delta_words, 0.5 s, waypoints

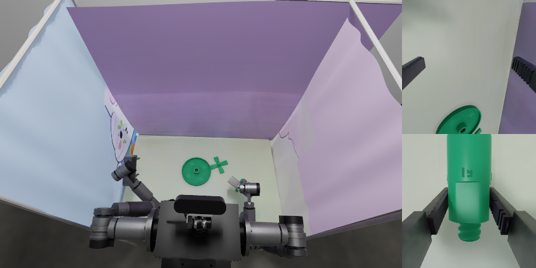R 279 1374 435, 16 93 32, 78 8 -62, 37. L -360 1249 518, 6 86 51, 5 -52 85, 92. Camera 1416, 2 86 52, 100 -2 0

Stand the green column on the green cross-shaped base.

R up 26 away 1 tipaway 0 close 37 L tipaway 0
